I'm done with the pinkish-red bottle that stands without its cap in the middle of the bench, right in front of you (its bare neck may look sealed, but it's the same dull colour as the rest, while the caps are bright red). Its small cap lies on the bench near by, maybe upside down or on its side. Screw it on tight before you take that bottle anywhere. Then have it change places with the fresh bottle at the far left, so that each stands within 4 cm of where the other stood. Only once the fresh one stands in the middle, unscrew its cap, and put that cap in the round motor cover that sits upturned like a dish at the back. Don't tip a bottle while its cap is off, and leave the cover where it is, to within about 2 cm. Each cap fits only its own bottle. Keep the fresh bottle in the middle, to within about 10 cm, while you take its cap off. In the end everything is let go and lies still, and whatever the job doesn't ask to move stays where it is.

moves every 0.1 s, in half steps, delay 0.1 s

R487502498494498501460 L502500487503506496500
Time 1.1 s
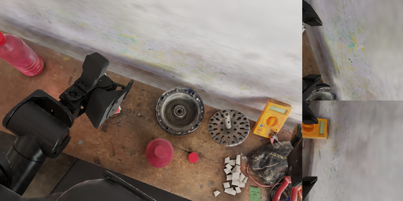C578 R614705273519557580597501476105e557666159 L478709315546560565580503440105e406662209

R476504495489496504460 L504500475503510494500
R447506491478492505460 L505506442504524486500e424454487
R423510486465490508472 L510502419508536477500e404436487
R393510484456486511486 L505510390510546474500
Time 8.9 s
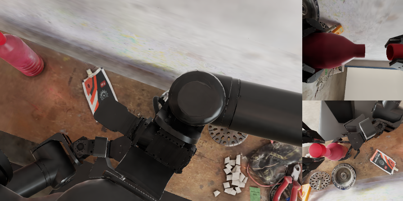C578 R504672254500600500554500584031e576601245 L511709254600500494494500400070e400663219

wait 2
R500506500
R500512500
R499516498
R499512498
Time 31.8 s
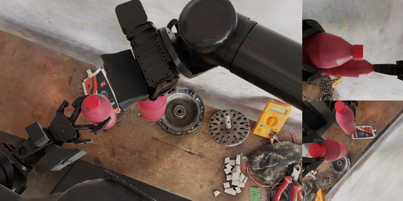C578 R501663287500600500593500537031e567589249 L474699282585504553553500415068e385646206

L616480428503524494490e534524483
L614480429503524494490
L612478430503524494490
L602480436502522495490
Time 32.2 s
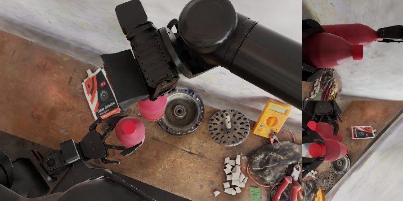C578 R501663287500600500593500537031e567589249 L497699265593503537537500407068e391651205

L591482445502520495490
L566498463503514494490
L548512475503508494490e524528526
L525532488e518526531
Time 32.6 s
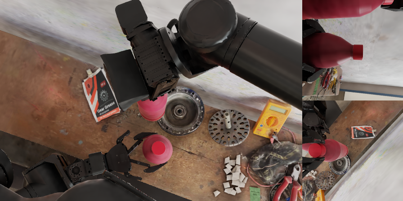C578 R501663287500600500593500537031e567589249 L511702256596502527527500404068e397656206

L515536494503504496490
L507526501
L505510504
L504502503
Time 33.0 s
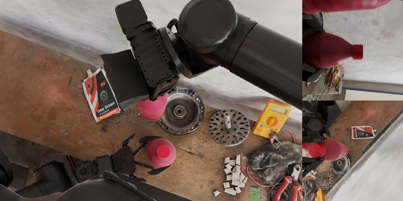C578 R501663287500600500593500537031e567589249 L513707256597501525525500403068e400660211

Le499504510
Le496502509
hold
hold
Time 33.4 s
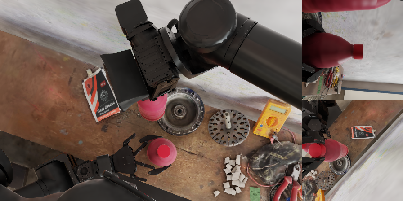C578 R501663287500600500593500537031e567589249 L513707256597500525525500403069e400660212

hold
L501502502498500501537
L500502500500500500537
L500500500500500500532
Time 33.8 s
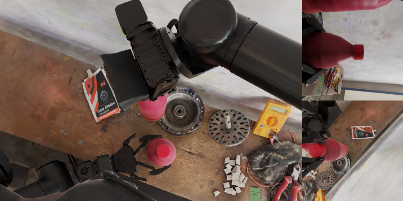C578 R501663287500600500593500537031e567589249 L513708256597501525525500403091e400660212

L500498500500500500514
hold
hold
hold
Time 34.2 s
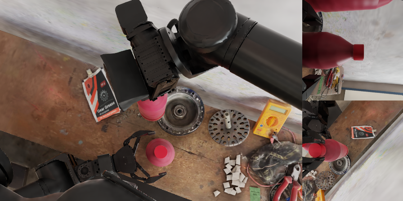C578 R501663287500600500593500537031e567589249 L513708256597501525525500403105e400660212

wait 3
L485498497
L471500493
L439502486
L416500481
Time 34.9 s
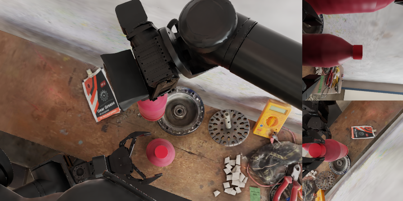C578 R501663287500600500593500537031e567589249 L507707254597500525525500403105e395658212

L412492499498504501500
L420478522500510500500
L445452565503516501500
L465436593501520502500
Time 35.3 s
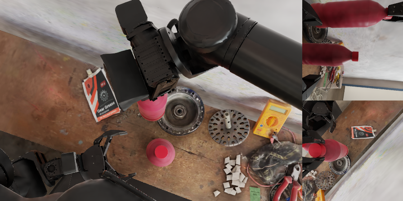C578 R501663287500600500593500537031e567589249 L491703259598501518518499402105e384650220

L476422609503522498500
L481424609503524498500
L485436593503520498500
L489448575503514498500
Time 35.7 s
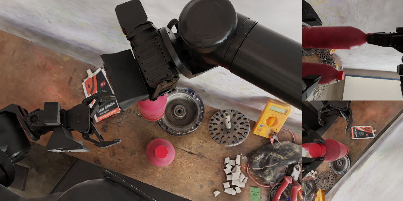C578 R501663287500600500593500537031e567589249 L486688280600500503503499400105e376643237

L492468548501510502500
L495480532503506501500
L499490514
L501498506
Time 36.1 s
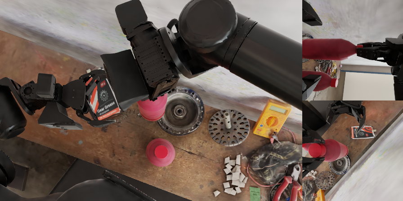C578 R501663287500600500593500537031e567589249 L485684287600500498498500400105e374641245

hold
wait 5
L512500498
L526500497
L556498494
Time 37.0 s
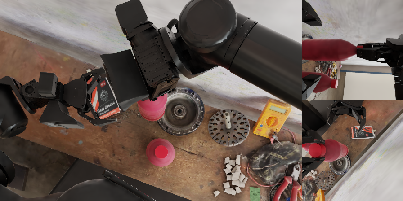C578 R501663287500600500593500537031e567589249 L487684287600501498498500400105e376643245

L579498495
L584494494
L579494497
L556494498
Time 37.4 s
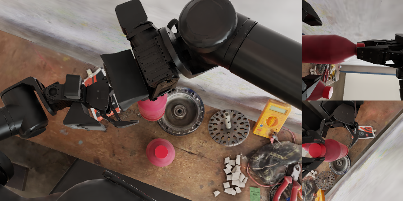C578 R501663287500600500593500537031e567589249 L503685286600501498498500400105e381649246

L536494498
L516498500
L506498499
hold
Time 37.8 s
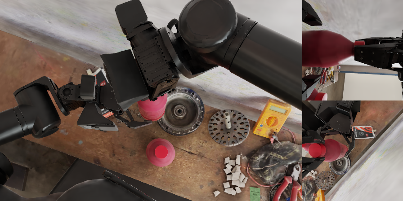C578 R501663287500600500593500537031e567589249 L507684286600500497497500400105e385653246

hold
L501500502500500500460
L500500500500500500460
L500500500500500500460
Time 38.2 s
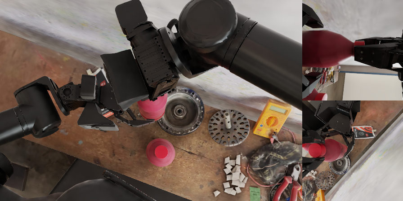C578 R501663287500600500593500537031e567589249 L508684286600500498498500400078e385653246

L500500500500500500460
L499500498500500500460
L499500498500500500460
L501500497500502500460
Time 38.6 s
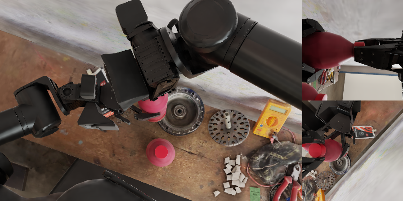C578 R501663287500600500593500537030e567589249 L507684286600500498498500400068e385653246

L501500497500502500460
hold
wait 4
R500500500500500500527
R500500500500500500527
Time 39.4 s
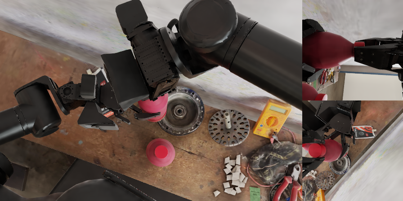C578 R501663287500600500593500537033e567589249 L508684286600501497497500400068e385653246

R500500500500500500523
R503506498499500498507 L498486505
R503506498 L498486505
R503504498 L500492504
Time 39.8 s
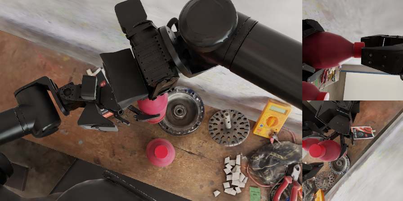C578 R501662287500600500593500537056e567589249 L507685285600502497497500400068e385653246

R503504498 L501494502
R503504498 L501494502
R503492498 L501494502
R503480498 L501494502
R505460497500504500500 L492494507499494498490
R505448493500508500500 L481498511499492498490
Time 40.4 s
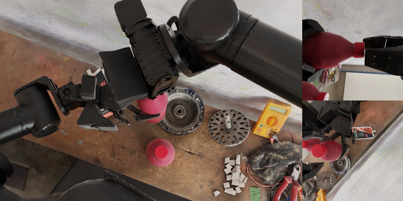C578 R501658287500600499594501535056e568587248 L507685286600501499499500400068e384652245

R507472480502522499500e523458480 L456502520500486500490
R508504466502536499500e550518474 L435508532500478500490
R515530448501546497500 L406512541500470500490
R503540436497554504500 L388516549500466500490
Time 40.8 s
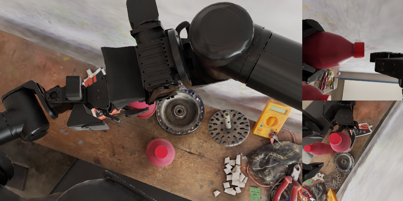C578 R503657282500600501600500510056e575585244 L494685292599499514514500401068e379648241

R508540432498554501500 L374520554499462503490
R510540432497554499500 L371520556499460503490
R510540432497552499500 L370518554501460502490e485478444
R509542433497552499500e524562482 L368518555501458502490e496488443
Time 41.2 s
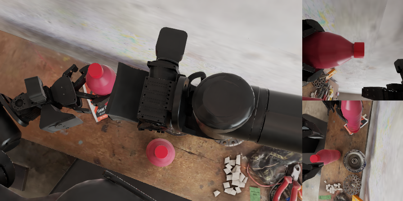C578 R504664270500600501595500468056e583592239 L469689303591500541541499409068e374641233

R509542433497552502500e517576486 L366518556499458503490
R500542431496552505500 L367516558501458502490
R504534441497546502500 L369516557501460502490
R502530446497536499500 L368518555501460502490
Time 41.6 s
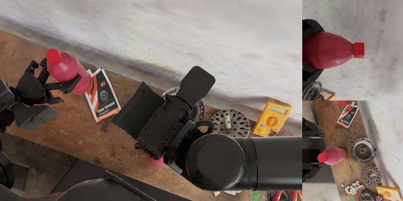C578 R506671259500600500575500434056e585602238 L442692315575500566566499425068e374641224

R498522464498524501500e490540503 L368516555501458502490e514512472
R497516474498514501500e493534499 L368514555501458502490e517516477
R498510485498506501500 L379512554501462502490
R500504491 L390512553501466502490
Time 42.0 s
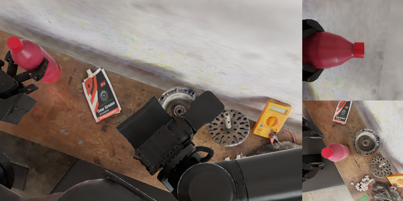C578 R506674255500600500566500425056e584607238 L416696326552501585585499448068e377643220

L420524538501476502490
L444534527501482502490
L471544514501492502490
L484550509
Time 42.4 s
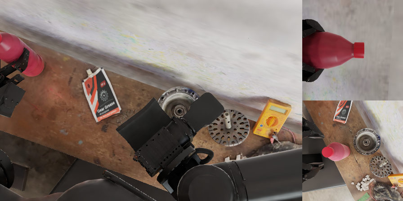C578 R506674254500600500566500425056e584608238 L403702331541501591591499459068e382649221

L494542506
L497528506e527528508
L498508505
L494504506
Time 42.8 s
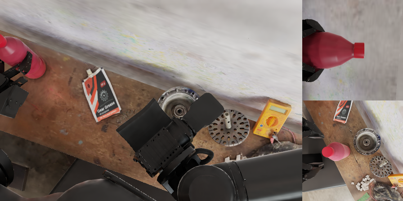C578 R506674254500600500566500425056e584608238 L403708331541500591591500459068e387654223

L494504501
L496504500
L496504500
L496504500
L496504500
L497504502
L497504502
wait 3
L498504501500498500538
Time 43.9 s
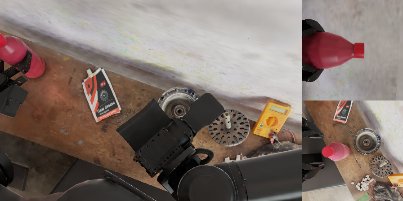C578 R506674254500600500566500425056e584608238 L403708332541500591591500459068e387655224

L499502498500498500538
L501502497498500501533
L504504495497500499514
L504506495
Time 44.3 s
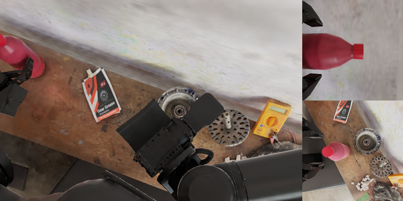C578 R506674254500600500566500425056e584608238 L402708332539500592592500461105e387655223

L504506495
L504506495
L504506495
L504506495
L504506495
L498506485
L493504474
L480502447
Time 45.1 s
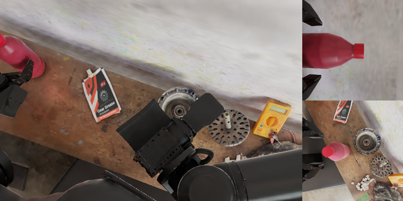C578 R506674254500600500566500425056e584608238 L402708330539500592592500461105e387654221

L471502427
L484506410498508501500
L500504406498514501500
L543502414500522500500
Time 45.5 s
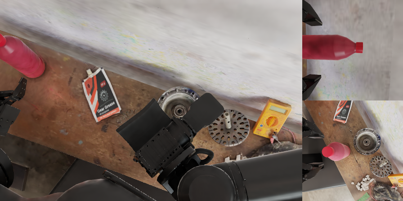C578 R506674254500600500566500425056e584608238 L399708313544500590590500456105e386651215

L582504422500532500500
L609500428500540500500
L614500429498542501500
L619500429500544500500e503496485
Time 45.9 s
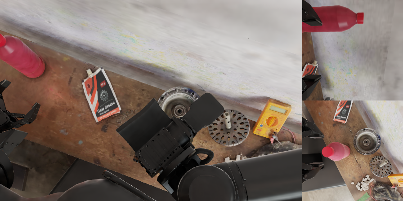C578 R506674254500600500566500425056e584608238 L419708298566501575575500434105e386649210

L619498429500542500500e507500487
L617498430499540498500
L617496430499542498500
L619500429499544498500
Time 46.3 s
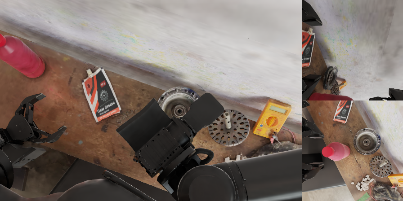C578 R506674254500600500566500425056e584608238 L443708283586501551551500414105e386649209

L619498429499544498500
L621496430500544500500
L621494430502544499500
L613494435501540497500
